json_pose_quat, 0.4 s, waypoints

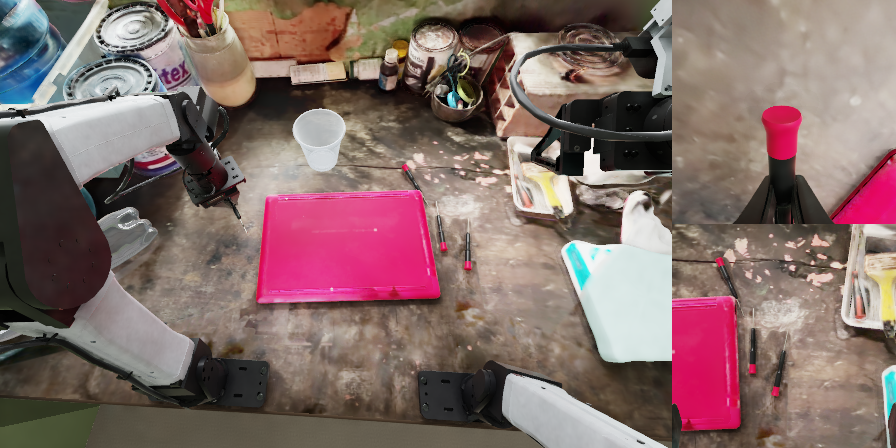R 277 -266 306, 46 3 -89, 4 -100 -1, 98. L 338 257 50, 2 0 -100, 58 -81 1, 10. Camera 53 3 565, 42 4 -91, 5 -100 -2
{"right": {"position": [0.277, -0.266, 0.306], "rotation": [0.009, -0.971, -0.017, -0.239], "gripper": 0.098}, "left": {"position": [0.338, 0.257, 0.050], "rotation": [0.005, 0.952, 0.305, 0.007], "gripper": 0.010}}

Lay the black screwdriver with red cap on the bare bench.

{"left": {"position": [0.324, 0.263, 0.018], "rotation": [0.000, 0.967, 0.253, -0.013], "gripper": 0.004}}
